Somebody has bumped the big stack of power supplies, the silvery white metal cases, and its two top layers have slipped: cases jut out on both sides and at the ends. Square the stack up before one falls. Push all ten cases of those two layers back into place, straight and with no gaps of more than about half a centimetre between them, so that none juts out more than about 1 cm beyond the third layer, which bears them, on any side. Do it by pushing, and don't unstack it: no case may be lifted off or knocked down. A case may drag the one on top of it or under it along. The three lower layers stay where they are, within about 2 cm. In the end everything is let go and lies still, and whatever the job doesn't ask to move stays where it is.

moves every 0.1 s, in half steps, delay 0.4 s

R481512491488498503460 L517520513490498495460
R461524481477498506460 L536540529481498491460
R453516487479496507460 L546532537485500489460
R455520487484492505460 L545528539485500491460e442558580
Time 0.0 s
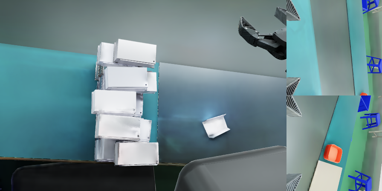C570 R629684347474556578594497534108e640677226 L464689280514559579599500483109e486652152

R474512492486496501460 L530516526490500495460e452530551
R473520484478500500460e600436529 L530516530488502497460
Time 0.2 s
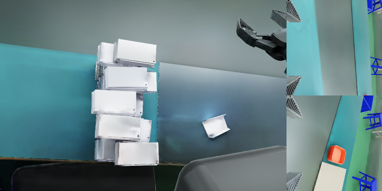C570 R627687345473561574594501534096e640677228 L465693280514564576599497485096e484655154

R469520482474502502460e616422538 L530528524482498495460
R468524470466504500465e614412556 L545524541482500495465
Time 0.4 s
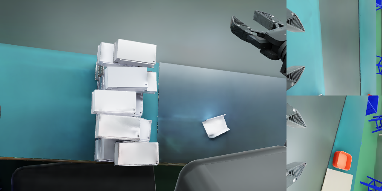C570 R622689344470565570593505535067e641677231 L470697283516568572599492486068e478660161

R461524457458504501478e596414567 L551528546480500495477e414514610
R459520453458504501492e577422570 L541532539476500496492e405498604
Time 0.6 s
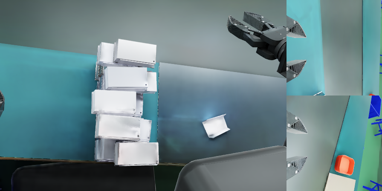C570 R618692343467567566592508538035e643675233 L473700286516573567599489487036e474666170

R456524447452506499500e565424575 L551534542470500498500e403492622
R458528445450506497500e561420576 L557534546466498498500e393472631
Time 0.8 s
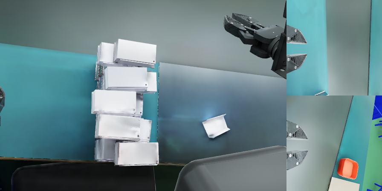C570 R616695343468571563592509537009e648672235 L478702289518575563598486488009e471670178

R466532447450508495500e553422568 L555534542466498500500e397460623
R471540450451510491500e544426565 L554540536462498503500e413456630
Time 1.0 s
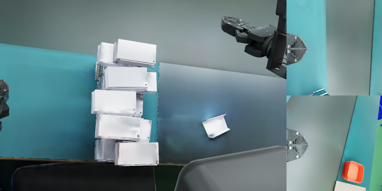C570 R612697341467575558592512537000e652668239 L481705292519578559598485488000e465671185

R473548454455510487500e524440562 L554540534466500506500
R478544468469506488500 L552526532476502502500
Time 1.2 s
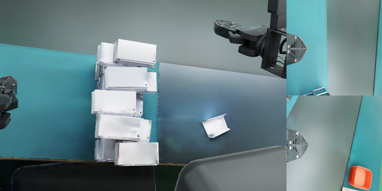C570 R608699339467578552592515536000e655665242 L485706295520581556598484489000e459670192

R470536476477506490500 L554520536480502503500e495484604
R463534477477508488500 L555518540477500506500e506482611
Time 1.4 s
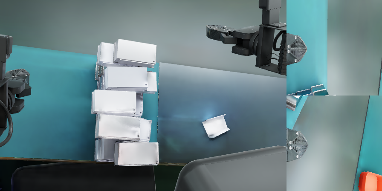C570 R603702334469587539593520530000e659658249 L492711299519588543598482494000e449666206

R461532477479506490500e485484539 L548516535479500509500
R461530477481508491500e487482537 L554514538479500507500
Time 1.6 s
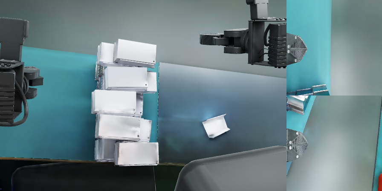C570 R601705331473591530595519526000e660654253 L496713302518591536598483495000e447664215

R471530478481512487500 L556514536477498506500e535484599
R468530476483510489500 L554512536481500507500e523466596
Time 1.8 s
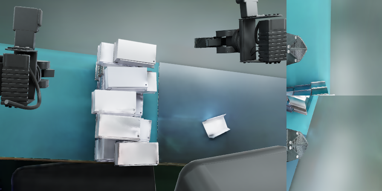C570 R598710327479595521596517520000e658653257 L502716306516595527599484497000e448663227

R477518486490506493500 L524506526490500505500
R483514491492506495500e498480522 L521506519492500503500
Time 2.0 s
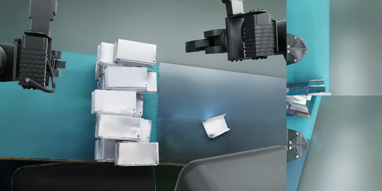C570 R594712326481597516597516517000e657653260 L506717308514597521599486498000e450663235

R483514491492508495500e500474524 L523508516490498505500
R489514489493506491500 L527506516490500505500e517474549
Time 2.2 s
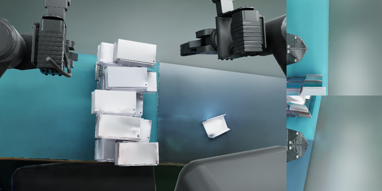C570 R592715323486598511598513512000e655653263 L512719311512598514599487500000e453662244

R487512489494504494500 L517504515494500506500
R486510493494502496500e497484518 L513504513496500504500
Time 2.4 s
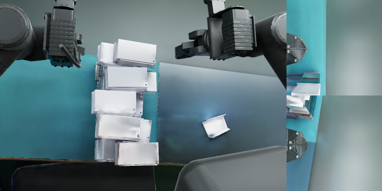C570 R589717322488599508599512509000e653653264 L514719313511599510599489500000e455659250

R492508495496502498500e503476518 L513504509496500502500e506476528
R498504500498502496500 L509502509496498502500e498468528
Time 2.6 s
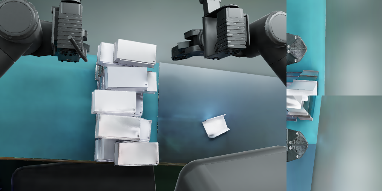C570 R588719321491599505599509505000e652651267 L518720315509599505600491501000e457657255

R496504496498504498500 L501500510496498504500
R492504495498502498500e501480514 L506502506
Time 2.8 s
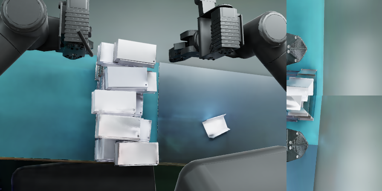C570 R586720319492600502600508504000e652650268 L519721316508600504600492501000e459655258

R494506494496502498500e503474518 L510504507498500502500
R498502498 L508504505496500502500e500470524
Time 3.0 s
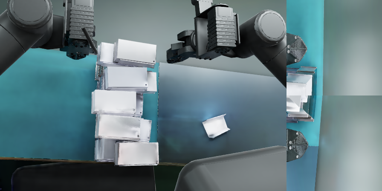C570 R586720320493600502600507503000e652649269 L520721317508600502600492502000e459653260

L504502502e496470522
L491498507
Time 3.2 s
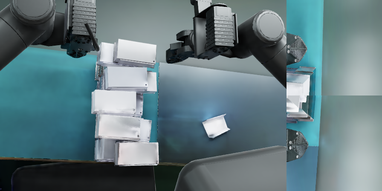C570 R585721319493600501600507502000e652648270 L521721318507600501600493502000e459652262

hold
hold
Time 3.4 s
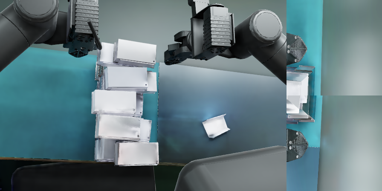C570 R584721319495600500600505502000e652646272 L523722317508600499600492502000e460650264

hold
hold
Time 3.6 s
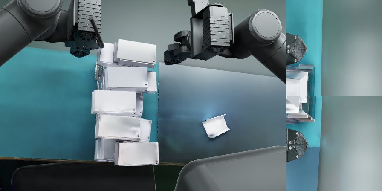C570 R584721319495600500600505501000e652646272 L522722318506600499600494502000e460648265

hold
hold
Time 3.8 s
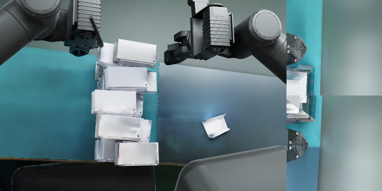C570 R584721319495600500600505501000e652646272 L522721319506600500600494502000e460648265

hold
hold
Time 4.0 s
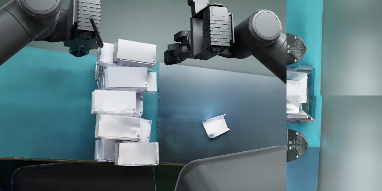C570 R584721319495600500600505501000e652646272 L522722318506600499600494502000e460648265

hold
R479506488 L525506488
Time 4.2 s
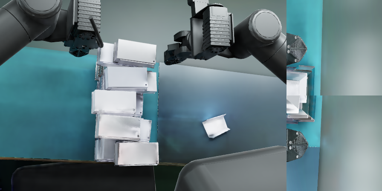C570 R584721319495600500600505501000e652646272 L522722318506600499600494502000e460648265

R456514477 L550512477
R450512476 L556512478
R459506487e480490523 L545506489e517486521
R472502498e488478525 L532502496e508472525
R482498501 L524496500
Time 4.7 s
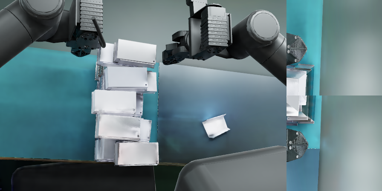C570 R580722317494600501600506501000e650647272 L526722317506600500600494503000e462649265

R490498501 L514496499
R494500500 L512498499
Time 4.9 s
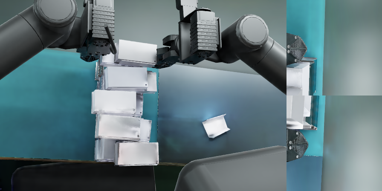C570 R577723316494600500600506501000e648648273 L530723316506600499600494503000e463650266

R528502500e522470504 L490498497e483468509
R558502498e542460495 L470498498e470460506
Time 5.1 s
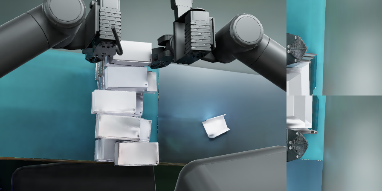C570 R574723316494600500600506501000e647646275 L532723316506600499600494503000e464647268

R584500504 L450498501
R558498502 L462500499
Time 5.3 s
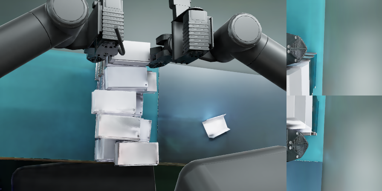C570 R573723316495600500600505501000e647645276 L533723316505600499600495503000e464646269

R526498470 L488500467
R504498440 L504500438e467494480
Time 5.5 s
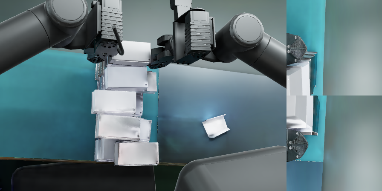C570 R576723315493600500600507502000e649643276 L532723316507600499600493503000e462644269

R502502436 L509502434e471492482
R494504435 L509500434
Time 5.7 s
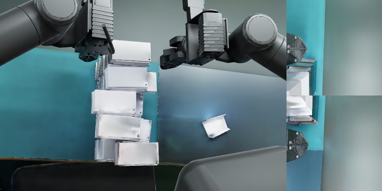C570 R585723316495600500600505501000e655639273 L526723316506600499600494503000e459642268

R487502431e515496487 L511498433
R485504431e511494491 L511502433
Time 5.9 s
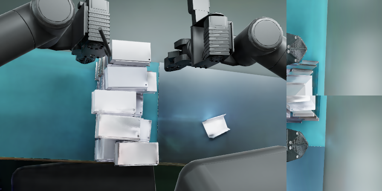C570 R585723312494600501600506501000e657639272 L526723312506600500600494503000e457641267

R472502472 L520502467
R455500507 L528502502e518486525
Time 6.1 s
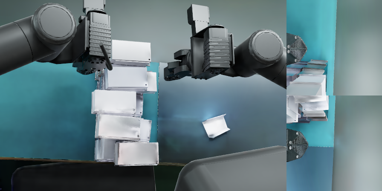C570 R585723306494600501600506501000e659639269 L527723306506600500600494503000e454641265

R453498515 L527500512e522480532
R463500507 L517498511
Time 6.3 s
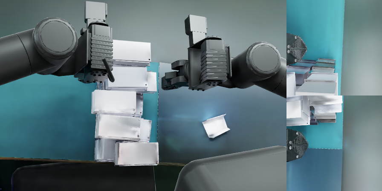C570 R583723299494600500600506501000e660639268 L528723300506600500600494503000e452642263

R478500500e483490521 L510500503
R488498499e491482519 L506502500
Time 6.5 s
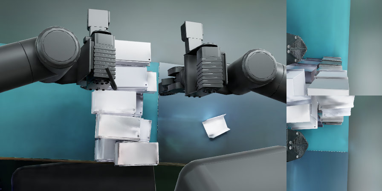C570 R578723298494600500600506501000e658640270 L532723298507600499600493503000e453641264

R502498500 L474502498e482476499
R514498499 L444500496e461466485
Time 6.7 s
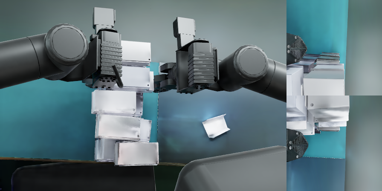C570 R576723299495600500600505501000e656641271 L533723299506600499600494503000e454640266

R528500500 L420498498
R524500500 L446498500
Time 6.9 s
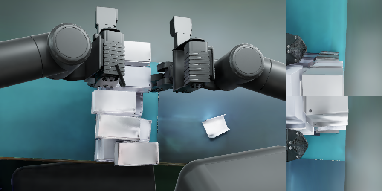C570 R574723299495600500600505501000e654640273 L534723299506600500600494502000e455640267

R510500471 L470500470
R500500442e515494489 L482500441
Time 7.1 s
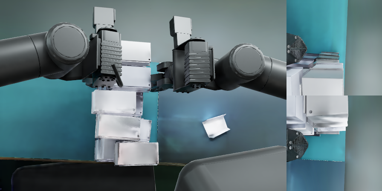C570 R575723299494600500600506501000e656639273 L529723299506600499600494503000e452637265

R500502440e513492493 L484502439
R500500444 L504502440
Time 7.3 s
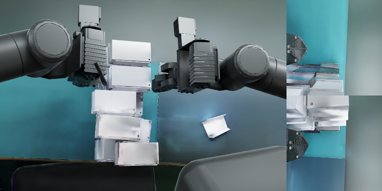C570 R578723299495600500600505501000e657638272 L522723299506600499600494503000e448635263

R496498442 L523500435
R496502440 L527502436
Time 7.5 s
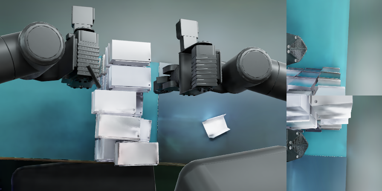C570 R577723294494600500600506501000e659638271 L520723294506600500600494503000e445634260

R492504471 L540502471
R488502503 L556500504e541510541
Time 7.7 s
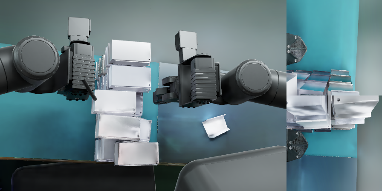C570 R577723290494600500600506501000e659637270 L520723291506600500600494503000e443635258

R485500511e482492523 L559500510e545504545
R487498511e484488523 L543500509
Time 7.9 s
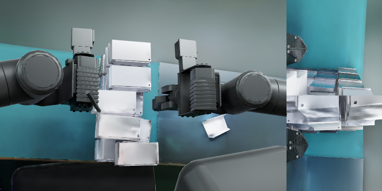C570 R576723285494600501600506501000e660638269 L522723285506600500600494503000e443636257

R496500506 L524500502
R498500504 L510500499
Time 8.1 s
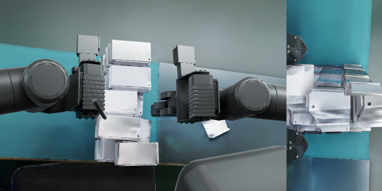C570 R575723283494600500600506501000e659639270 L528723283506600499600494503000e446638259

R518500501 L480500497e484478497
R540500501 L450500497e461468479
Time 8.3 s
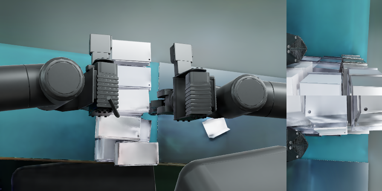C570 R574723284494600500600506501000e658638271 L533723284506600499600494502000e449638263

R560500500 L422498499
R542500501e527472486 L444498500
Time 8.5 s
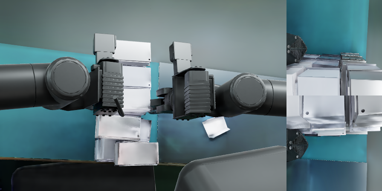C570 R574723284495600500600505501000e658637272 L533723284505600500600495503000e450638263

R516500471e513488491 L480498469
R500498442 L502498438
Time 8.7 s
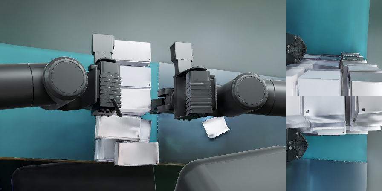C570 R577723284494600500600506502000e661636270 L529723284506600499600494502000e447635262

R498500440 L506502436
R494502437 L512502439
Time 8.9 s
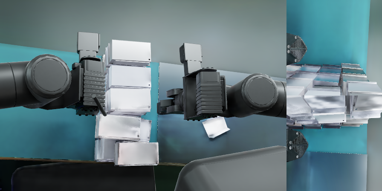C570 R582723284494600500600506501000e663633268 L522723284506600499600494503000e443633259

R490502435 L519500433
R488502435 L521500433
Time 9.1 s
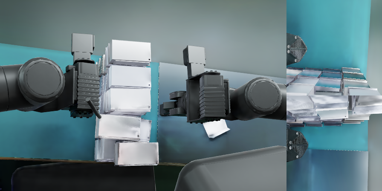C570 R582723279494600501600506501000e665633267 L522723279506600500600494503000e441633256

R478502470 L532500470
R468500502 L546500503
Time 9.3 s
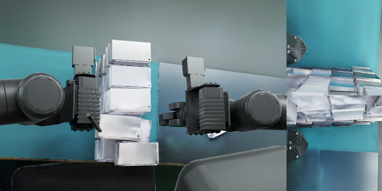C570 R581723275494600501600506501000e665635266 L523723275506600500600494503000e441635255

R469500512 L547500511e541506545
R475500510e472500530 L538500507e533498540
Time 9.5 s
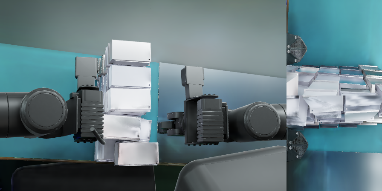C570 R580723268494600501600506501000e664636265 L525723268506600500600494503000e441637254

R486500505e480492525 L518500503
R494498504 L506500500
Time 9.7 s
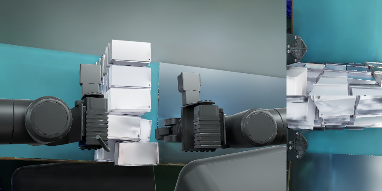C570 R577723267494600500600506501000e662638267 L530723268506600499600494502000e444638257

R522498502 L496500500
R552498502 L482500499e486476499
